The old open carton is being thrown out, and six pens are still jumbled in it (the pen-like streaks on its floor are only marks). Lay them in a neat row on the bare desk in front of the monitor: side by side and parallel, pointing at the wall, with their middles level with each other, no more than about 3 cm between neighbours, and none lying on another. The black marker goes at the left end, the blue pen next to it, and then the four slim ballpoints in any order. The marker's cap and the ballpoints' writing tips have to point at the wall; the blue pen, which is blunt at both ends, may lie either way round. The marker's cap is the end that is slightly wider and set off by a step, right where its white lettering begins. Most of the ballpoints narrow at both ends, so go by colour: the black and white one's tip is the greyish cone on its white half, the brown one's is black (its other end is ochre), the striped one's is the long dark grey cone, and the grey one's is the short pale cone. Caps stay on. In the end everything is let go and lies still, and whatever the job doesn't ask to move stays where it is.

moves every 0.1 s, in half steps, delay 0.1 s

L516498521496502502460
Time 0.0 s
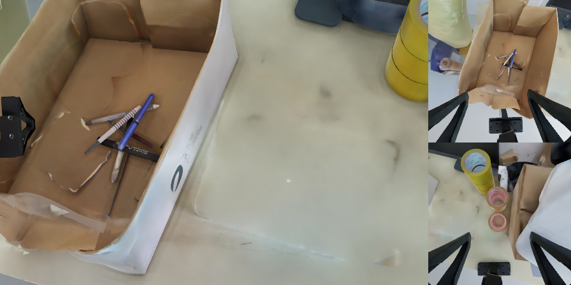C565 R593636315502587550600501493098 L414638323501587549600500498098

L530496541495506503460
L544502561491508504460
L548510564487506506471
L547516562486504509481
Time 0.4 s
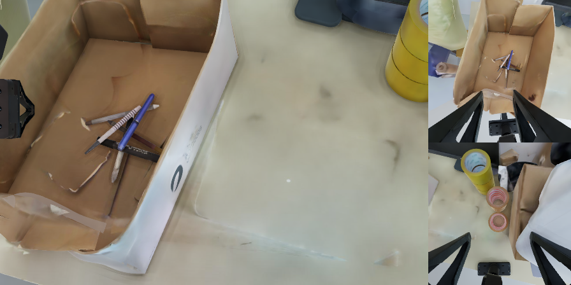C565 R593636315502587550600501493098 L420639331503589545600501492043

L529510537490500507494
L524518533487500506500
L524526533484502508500
L535536546479506508500
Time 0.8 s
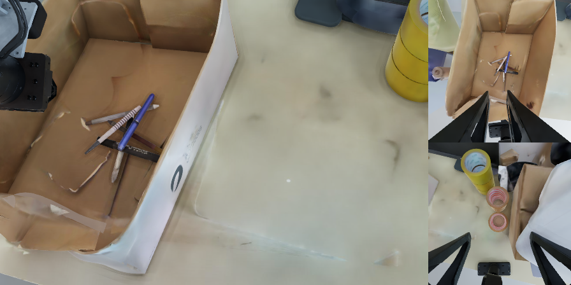C565 R593636315502587550600501493098 L426643339501592539599503489030

L530534530483506506500
L524542524481506507500
L523544520482510508500
L530556530480514509500
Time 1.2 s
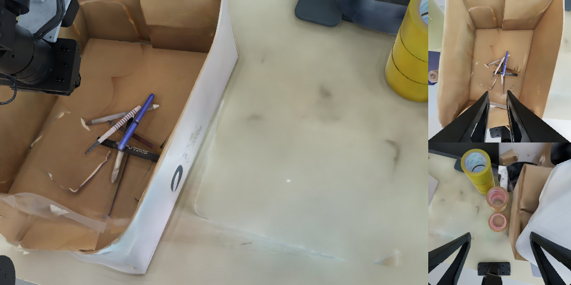C565 R593636315502587550600501493098 L431650346500595531599505484030

L524548522482512508500
L521548517485512505500
L521544517487514501500
L525552521488516499500
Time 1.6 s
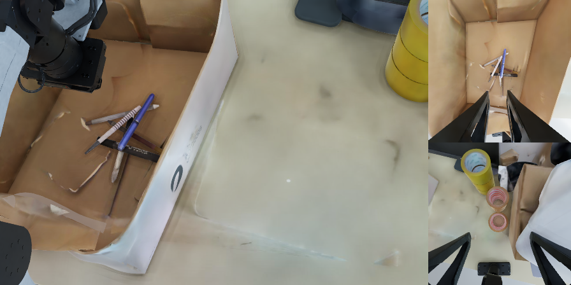C565 R593636315502587550600501493098 L435659351499598522598506479030

L533566529485516496500
L532580527483518497500
L529588520480518496500
L528592513479520497500
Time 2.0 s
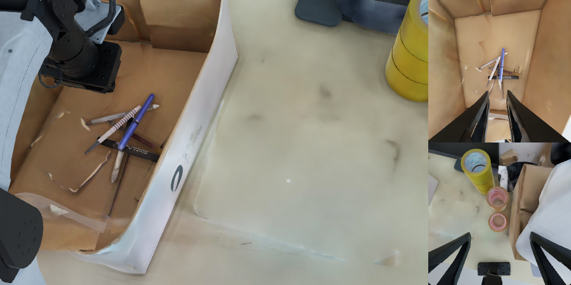C565 R593636315502587550600501493098 L438669355498599515596506474030

L522568505483516497500
L521568501483514497500
L518562496484514494500
L517566494484514494500
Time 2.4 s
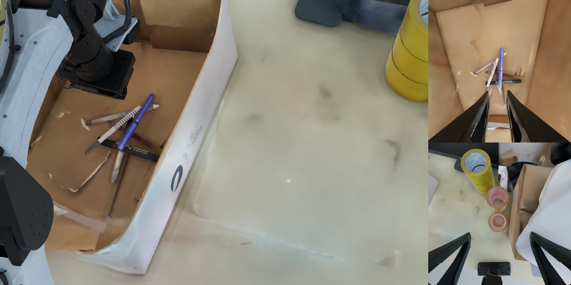C565 R593636315502587550600501493098 L439679357498600509595505468030

L516566492482512495500
L515556491484510494500
L515546491487510495500
L515538489487508495500
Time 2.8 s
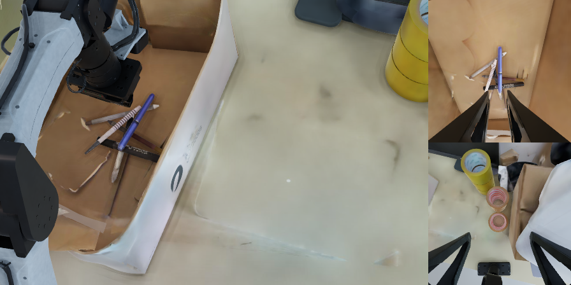C565 R593636315502587550600501493098 L439686358498600505594503465030

L510534489489506496500
L505532487490504498500
L500532487493502499500
L499524487493502499500
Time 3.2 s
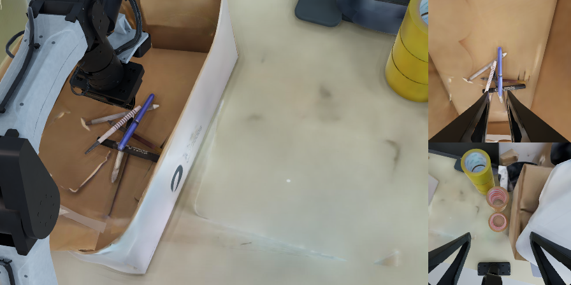C565 R593636315502587550600501493098 L439689358498600504593503464030

L499514487495502498500
L501502488495502498500
L502502486493502499500
L502500486493502499500
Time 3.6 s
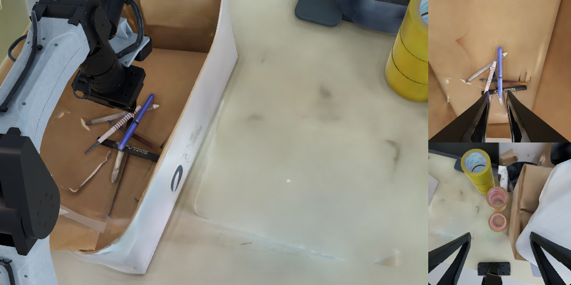C565 R593636315502587550600501493098 L439691357498600503593503464030

L500500487493502499500
L500500487493502499500
L502500486493502499500
L502500486493502499500
L502500486493502499500
L500500487493502499500
L500500487493502499500
L500500487493502499500
L500500487493502499500
L500500487493502499500
L503500488495502498500
L502500490
L504500494
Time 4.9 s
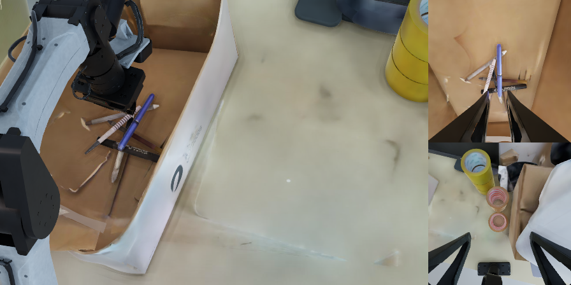C565 R593636315502587550600501493098 L439691357498600502593503464030

L504500494
L504500494
L504500494
L502500495
L504500494
L504500494
L504500494
L502500495
L502500495
L510528493498502496500
L518554492497504495500
L523570492498504492500
L522552505505502491500
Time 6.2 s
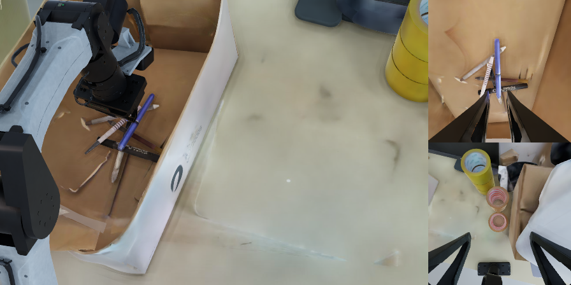C565 R593636315502587550600501493098 L439696354498600498593501464030

L520544515509502491500
L517540517510502493500
L514544511509502496500
L512532512507502497500
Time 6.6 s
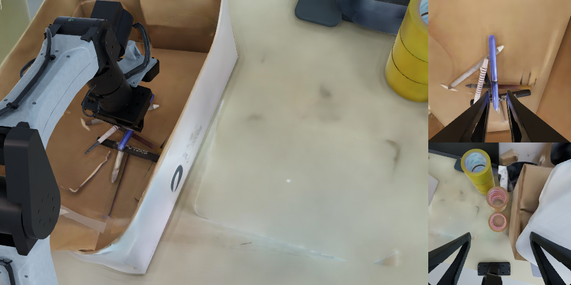C565 R593636315502587550600501493098 L440703353500600498593499463030

L508526512508502498500
L503522512508500498500
L497526508505500502500
L494524507
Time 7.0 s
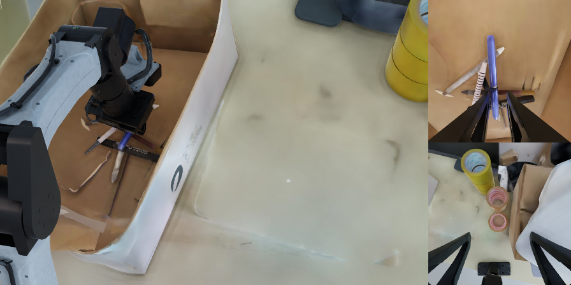C565 R593636315502587550600501493098 L441706353500600499593500463030

L491522509506500504500
L493516508506500504500
L493510510506500504500
L494510507
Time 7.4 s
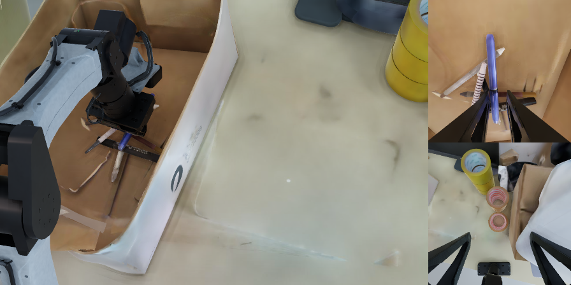C565 R593636315502587550600501493098 L441707354500600500593500463030

L494510507
L494510507
L494510507
L494510507
L494510505
L494510507
L495510504
L496510506
L496510506
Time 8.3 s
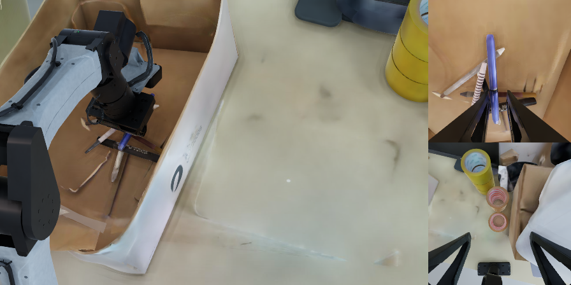C565 R593636315502587550600501493098 L441707354500600501593500463030

L495510504
L494510505
L494508507
L497504504502500504470
L500500500502500504470
L501500497500500500489
L501500497500500500491
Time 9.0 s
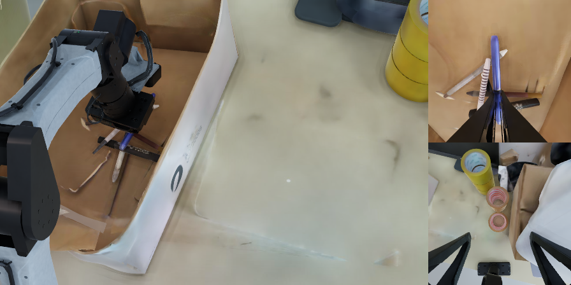C565 R593636315502587550600501493098 L440707354499600502593502463010

L501500497500500500491
L501500497500500500491
L501480502
L503460505
L502440508497498504491
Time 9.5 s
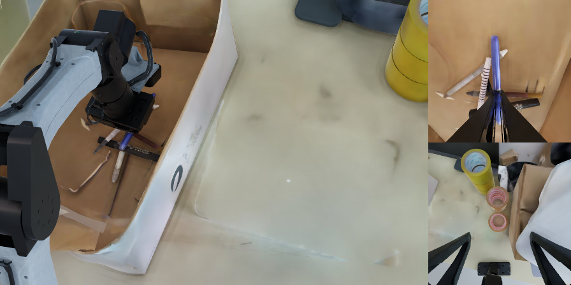C565 R593636315502587550600501493098 L440707354499600502593502463010

L503422512495498504491
L502420510492498506491
L501434497486498507491
L499458489485498505491
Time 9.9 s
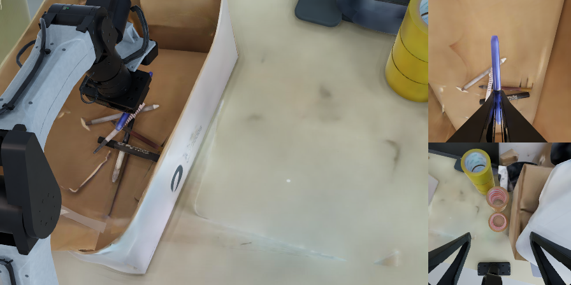C565 R593636315502587550600501493098 L441695360499600506593503463010

L498470486486498502491
L498474486491498500491
L498470492497498499491
L499476494
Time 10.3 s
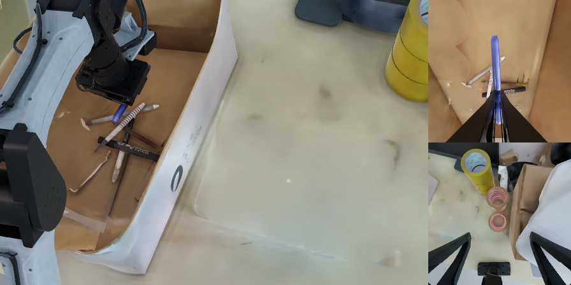C565 R593636315502587550600501493098 L441690360499600503593502463010

L500478496
L499478498
L499478498
L499478498
L500478500
L500478500
L500478500
L499480498
L499480498
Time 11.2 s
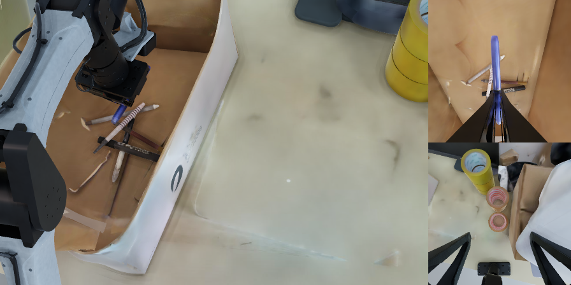C565 R593636315502587550600501493098 L441690359498600502593502463010

L499484498
L499484498
L500484500
L500486500
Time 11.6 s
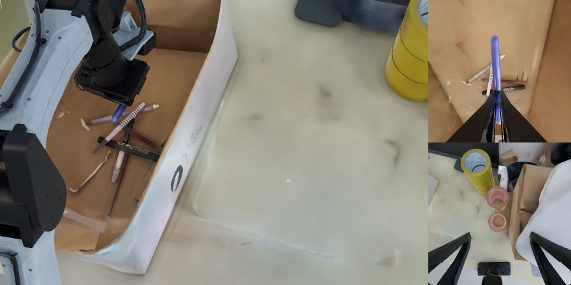C565 R593636315502587550600501493098 L441689359498600502593502463010

L500486500
L499488498
L499488498
L499488498
L499488498
L499488498
L500488500
L500488500
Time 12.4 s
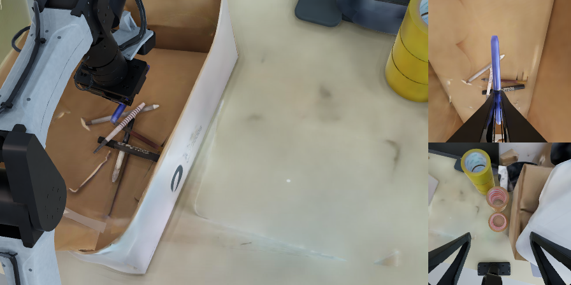C565 R593636315502587550600501493098 L441689359498600502593502463010

L500492500
L502496499
L502496499
L500496500
L500496500
L500496500
L500496500
L500496500
L500496500
L500496500
L500496500
L504468500506500499491
L506442499513500499491
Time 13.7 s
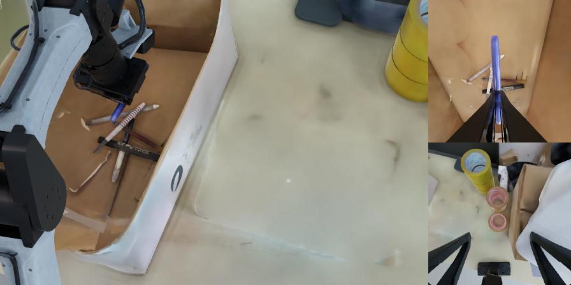C565 R593636315502587550600501493098 L441688359498600502593502463010

L518402496522498496491
L527370487530498493491
L551354476535498490491
L569356468537498489491
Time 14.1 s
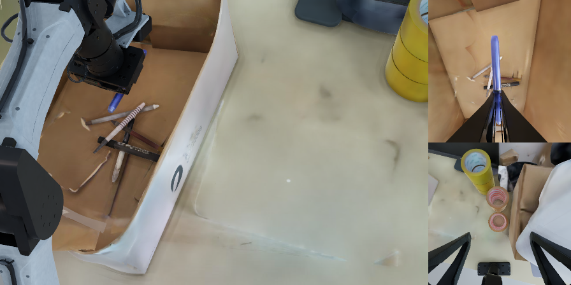C565 R593636315502587550600501493098 L443676359500599511593504464010

L589382458530496488491
L599406456523494487491
L594438460516492488491
L585458465510490489491
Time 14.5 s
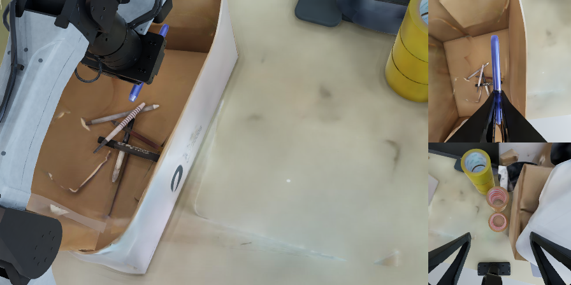C565 R593636315502587550600501493098 L459658352507597525593502463010

L575468467508490489491
L572476471509490491491
L575484472507490492491
L578490472507492492491
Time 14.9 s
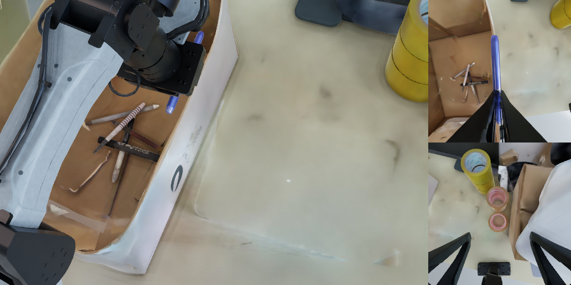C565 R593636315502587550600501493098 L473656345511596525594499465010

L577502475506492493491
L574514479503490496491
L576528482501490497491
L574548492498490501491
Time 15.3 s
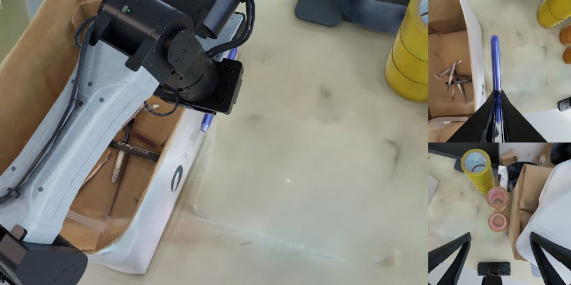C565 R593636315502587550600501493098 L484656337513596524594496466010

L572568499497490504491
L571582505498490505491
L558568510502492504491
L551576509503494505491
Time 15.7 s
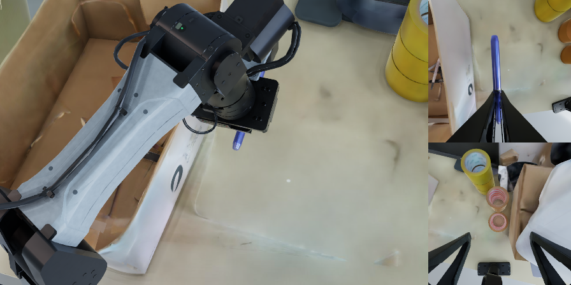C565 R593636315502587550600501493098 L494663333511597520595496468010

L547586511501494506491
L551602509500494509491
L546594509501494506491
L540598510501494506491
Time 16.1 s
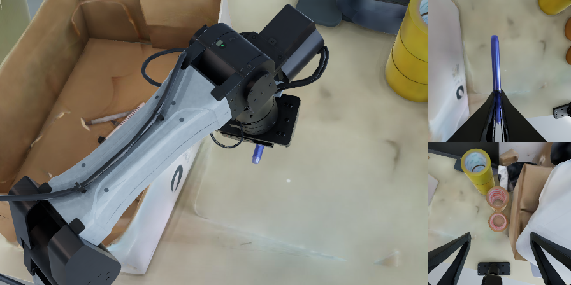C565 R593636315502587550600501493098 L500672331507598518595498470010

L535598513503494505491
L535608513503494507491
L532600512503496507491
L525604510502498508491
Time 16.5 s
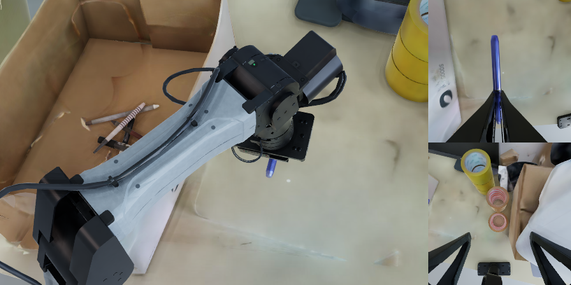C565 R593636315502587550600501493098 L504683330504599516596501472010

L518606511502498508491
L514610511502496508491
L511596510502498508491
L511588508504498505491
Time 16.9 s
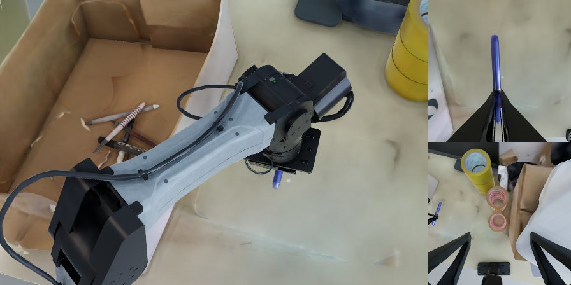C565 R593636315502587550600501493098 L506695330500599514596503473010

L509578509507500501491
L506574508507500501491
L508566512507500497491
L511558515509500491491
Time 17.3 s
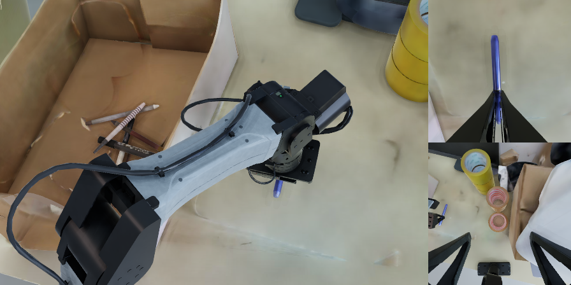C565 R593636315502587550600501493098 L506703329500599513596504474010

L509550514507500492491
L508542512508502494491
L510532513508502494491
L506534508506502495491
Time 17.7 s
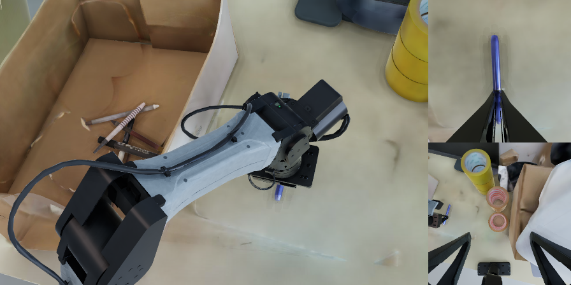C565 R593636315502587550600501493098 L506709330502599515597502474010

L503530505505502496491
L503526505
L504518505
L504510505504502498491
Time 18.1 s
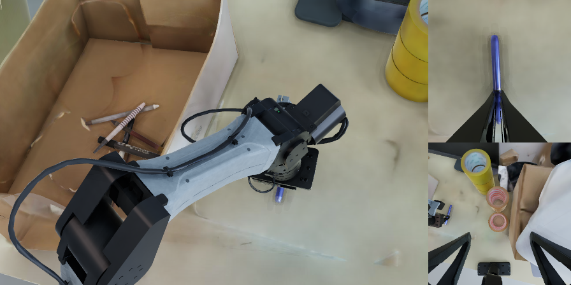C565 R593636315502587550600501493098 L507711330503599516597502474010

L501506502501502502491
L501506502
L502506504
L502506504
L500506504
L500506504
L502506504
L502506504
L502506504
L502506504
L502506504
L502506504
L500506504
L500506504
L500506504502500499514
L502506504502502499510
L502506504502502499508
